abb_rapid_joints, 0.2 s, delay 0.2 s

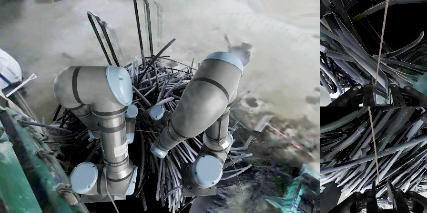R joints -34 -107 -150 -23 79 -14, 307 -129 132, 8 -24 -97, 94 -31 16, 27. L joints -94 -120 -148 8 115 89, 365 198 133, 19 40 -90, -98 7 -17, 28. Camera -129 -45 1164, 52 -3 -86, -5 -100 1
T_ROB_R: MoveAbsJ [-33.9,-106.9,-149.6,-22.7,78.5,-14.2], vmax, fine, tool0;
T_ROB_R: g_MoveTo 27.3;
T_ROB_L: MoveAbsJ [-94.4,-120.3,-147.6,7.8,114.5,89.1], vmax, fine, tool0;
T_ROB_L: g_MoveTo 27.5;

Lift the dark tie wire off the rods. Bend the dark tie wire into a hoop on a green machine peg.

T_ROB_R: MoveAbsJ [-34.2,-112.3,-149.5,-18.3,78.2,-16.1], vmax, fine, tool0;
T_ROB_R: g_MoveTo 27.4;
T_ROB_L: MoveAbsJ [-94.2,-125.8,-146.8,12.7,115.4,92.0], vmax, fine, tool0;
T_ROB_L: g_MoveTo 27.4;
